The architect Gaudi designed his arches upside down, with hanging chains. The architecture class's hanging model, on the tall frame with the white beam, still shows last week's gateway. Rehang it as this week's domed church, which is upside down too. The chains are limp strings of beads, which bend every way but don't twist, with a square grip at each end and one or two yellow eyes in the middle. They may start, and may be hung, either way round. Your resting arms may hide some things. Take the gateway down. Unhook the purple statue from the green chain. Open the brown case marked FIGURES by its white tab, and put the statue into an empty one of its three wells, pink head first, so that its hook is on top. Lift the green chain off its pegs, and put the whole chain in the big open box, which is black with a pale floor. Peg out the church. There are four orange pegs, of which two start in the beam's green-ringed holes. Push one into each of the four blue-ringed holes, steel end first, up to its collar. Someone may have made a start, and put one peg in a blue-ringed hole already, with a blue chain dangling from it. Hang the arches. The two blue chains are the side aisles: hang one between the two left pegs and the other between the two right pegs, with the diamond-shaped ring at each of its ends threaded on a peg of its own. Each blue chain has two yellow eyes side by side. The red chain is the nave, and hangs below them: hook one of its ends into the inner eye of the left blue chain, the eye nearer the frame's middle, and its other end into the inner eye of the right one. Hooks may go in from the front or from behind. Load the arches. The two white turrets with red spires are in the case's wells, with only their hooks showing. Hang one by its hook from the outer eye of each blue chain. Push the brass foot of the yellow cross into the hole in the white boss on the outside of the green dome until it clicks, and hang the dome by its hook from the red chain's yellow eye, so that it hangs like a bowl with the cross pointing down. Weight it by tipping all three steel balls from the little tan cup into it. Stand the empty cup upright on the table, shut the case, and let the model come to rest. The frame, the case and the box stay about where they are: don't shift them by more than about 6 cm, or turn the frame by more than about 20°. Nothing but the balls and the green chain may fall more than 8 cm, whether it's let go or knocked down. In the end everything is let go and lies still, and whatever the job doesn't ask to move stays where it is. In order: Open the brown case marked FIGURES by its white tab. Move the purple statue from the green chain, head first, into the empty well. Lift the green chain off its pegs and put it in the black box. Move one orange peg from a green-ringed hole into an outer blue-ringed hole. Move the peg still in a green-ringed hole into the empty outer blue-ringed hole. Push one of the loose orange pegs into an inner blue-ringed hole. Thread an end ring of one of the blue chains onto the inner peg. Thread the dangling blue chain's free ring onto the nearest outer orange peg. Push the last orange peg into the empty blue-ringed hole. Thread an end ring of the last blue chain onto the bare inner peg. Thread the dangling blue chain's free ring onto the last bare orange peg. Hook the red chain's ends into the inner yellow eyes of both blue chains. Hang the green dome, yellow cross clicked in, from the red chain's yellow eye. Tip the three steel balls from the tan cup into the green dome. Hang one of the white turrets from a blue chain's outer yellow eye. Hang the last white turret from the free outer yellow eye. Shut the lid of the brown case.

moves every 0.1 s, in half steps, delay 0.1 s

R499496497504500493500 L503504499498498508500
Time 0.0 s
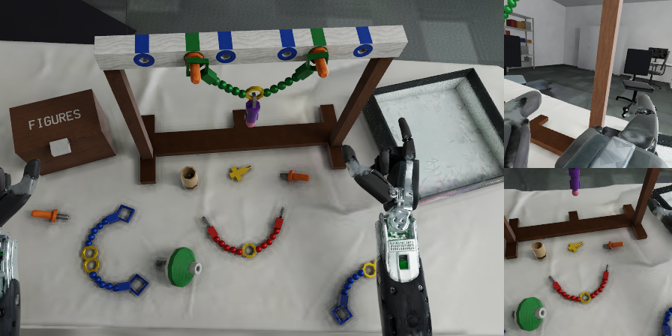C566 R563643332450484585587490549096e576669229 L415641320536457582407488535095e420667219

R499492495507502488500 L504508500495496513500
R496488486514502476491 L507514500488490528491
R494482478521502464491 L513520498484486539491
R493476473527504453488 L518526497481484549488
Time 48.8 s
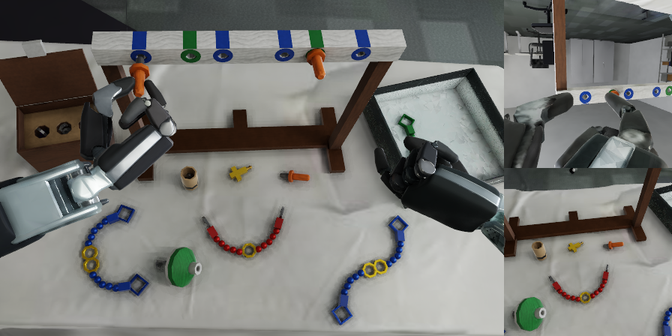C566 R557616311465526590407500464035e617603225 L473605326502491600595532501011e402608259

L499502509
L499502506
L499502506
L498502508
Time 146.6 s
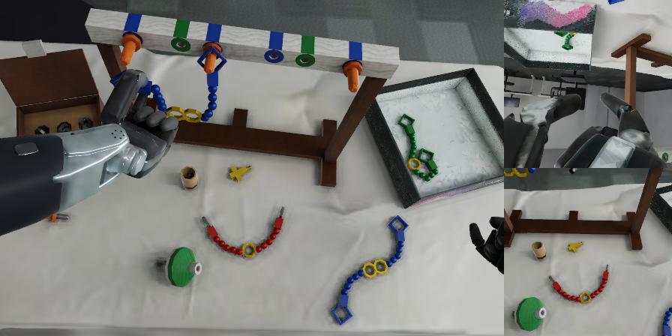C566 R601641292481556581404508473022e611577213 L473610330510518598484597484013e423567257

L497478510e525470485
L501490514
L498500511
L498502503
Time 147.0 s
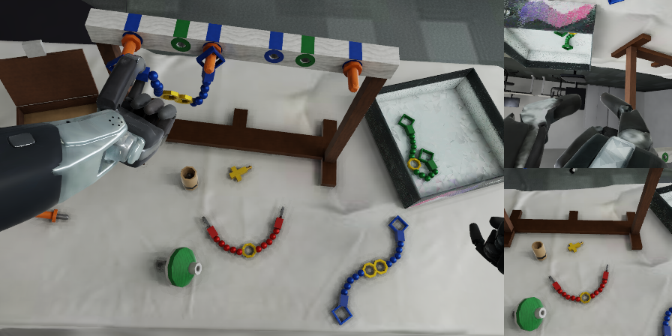C566 R601641292481556581404508473022e611577213 L473606331510517598481597485013e426563255

hold
hold
hold
hold
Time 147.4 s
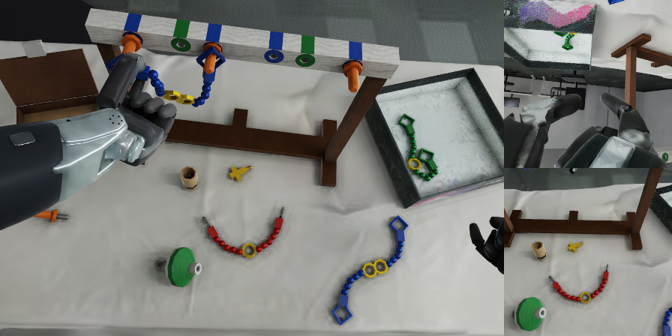C566 R601641292481556581404508473022e611577213 L473606332510517598481597485013e426563255

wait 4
L500502504
L500504507
L501502510
L499500509
L499500509
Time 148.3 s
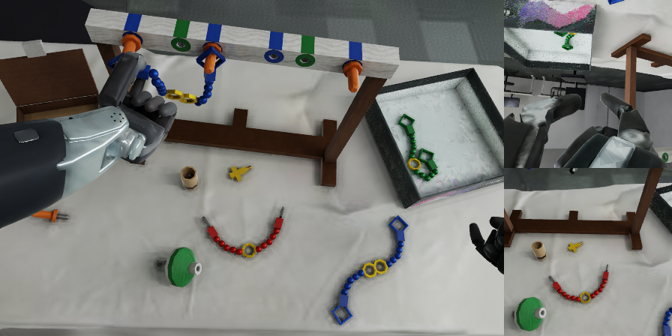C566 R601641292481556581404508473023e611577213 L473607333510517598481597485013e427563256

L501502510
L501502510e512496503
L501500510e512496503
L500496507
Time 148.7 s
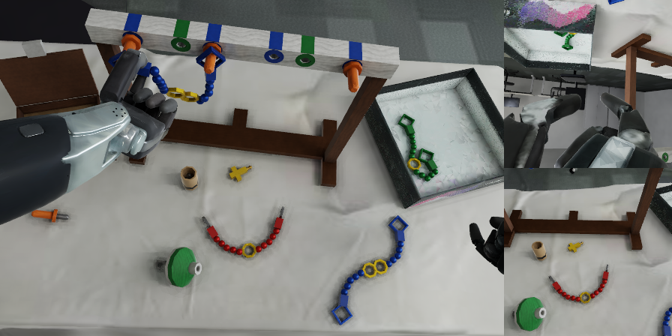C566 R601641292481556581404508473023e611577213 L473608335510517598481597485013e428563257

L500498507
L501500510
L501502510
L501502510
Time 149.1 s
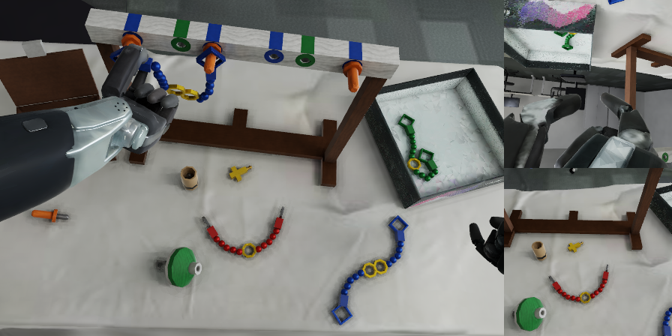C566 R601641292481556581404508473023e611577213 L473607336510517598481597485013e430563257

L500500507
L500500507
L499500509
L500500512
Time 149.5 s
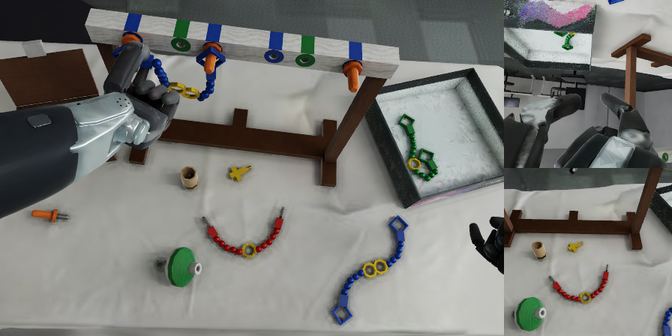C566 R601641292481556581404508473023e611577213 L474608338510517598481597485013e430564258

L500500512
L500500507
L500504504
L501506505
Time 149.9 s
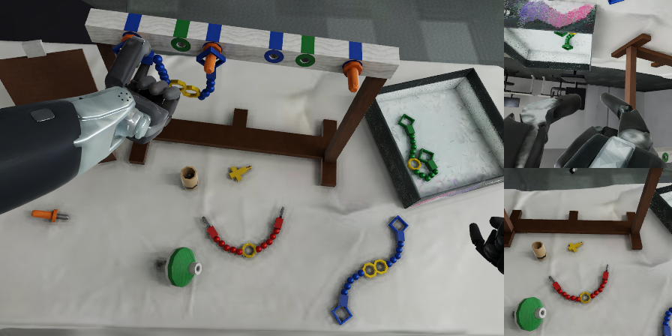C566 R601641292481556581404508473023e611577213 L474608339510517598481597485013e431564259

L501504505
hold
hold
hold
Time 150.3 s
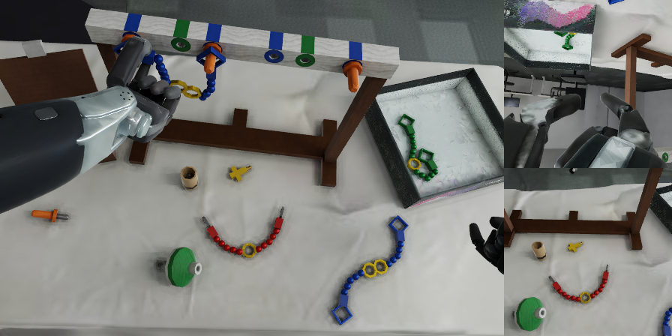C566 R601641292481556581404508473023e611577213 L474609340510517598481597485013e431565260

hold
L500500500500500500527
L500500500500500500527
L500500500500500500515
L500500500500500500505
hold
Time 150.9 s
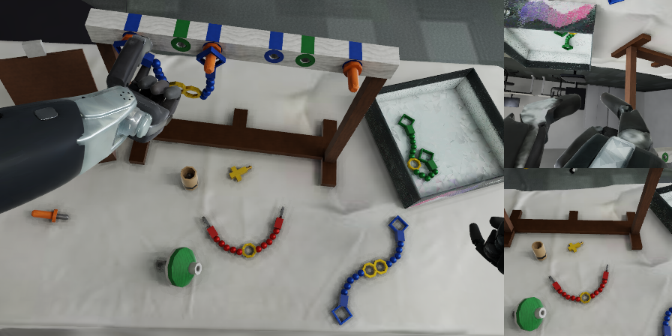C566 R601641292481556581404508473023e611577213 L474609340510517598481597485027e432565260

hold
hold
L500500500500500500538
L500500500500500500538
L500500500500500500519
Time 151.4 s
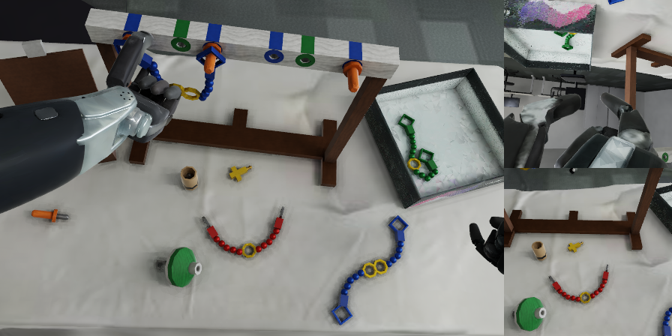C566 R601641292481556581404508473023e611577213 L474609340510517598481597485053e432565260

L500500500500500500505
hold
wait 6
L499502490
L498502480
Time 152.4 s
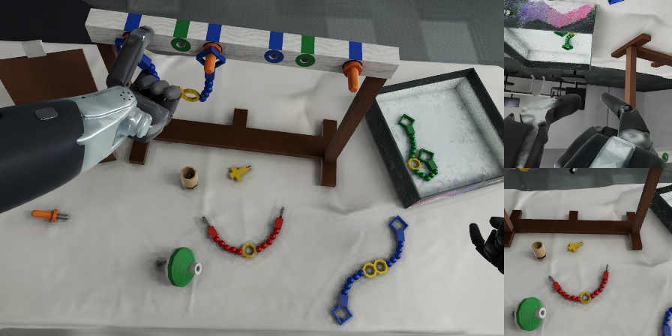C566 R601641292481556581404508473023e611577213 L474609340510517598481597485062e431565259

L497502473
L496502470
L497500461
L496496456
